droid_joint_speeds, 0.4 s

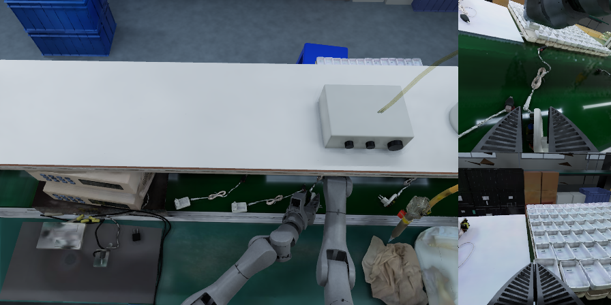R joints -21 -7 5 -74 3 -40 0, 835 -335 80, 89 -10 -45, -11 -99 0, 1. L joints 43 -9 46 -97 -39 38 40, 525 -264 34, 70 -46 -54, -32 -88 35, 38. Camera 67 43 1278, 46 2 -89, 3 -100 0

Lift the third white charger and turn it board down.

[0.00, 0.00, 0.00, 0.00, 0.00, 0.00, 0.00, 1.00, -0.09, 0.05, 0.08, 0.09, -0.11, -0.12, 0.04, 0.68]
